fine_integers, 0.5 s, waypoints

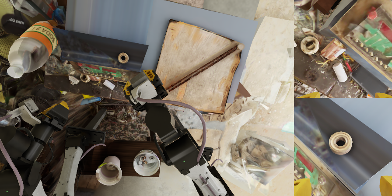R 390 82 410, 57 58 -58, 71 -70 0, 54. L 242 337 351, 63 -9 -77, 50 -72 49, 41. Camera 446 83 907, -21 -8 -97, 18 -98 4
39029,8219,41045,-23253,-9775,-11933,5431,24212,33671,35082,25037,9649,8330,4068

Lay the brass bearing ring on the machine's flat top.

39157,8298,41015,-23262,-9801,-11944,5584,24217,33689,35079,25045,9671,8346,4162
